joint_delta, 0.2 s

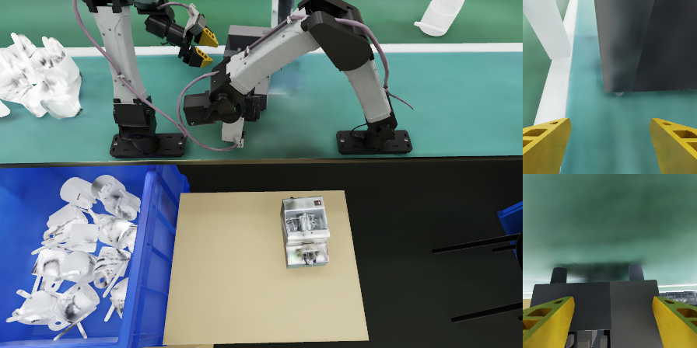R joints 91 122 83 -57 44 -79, 110 62 47, 70 -6 -72, 12 99 3, 70. L joints -2 120 70 -55 64 107, 312 150 61, -15 -89 -43, -99 16 0, 69. Camera -447 11 691, 46 -1 -89, -2 -100 0

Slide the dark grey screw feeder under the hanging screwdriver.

R466491485508552481501 L500500500500500500501
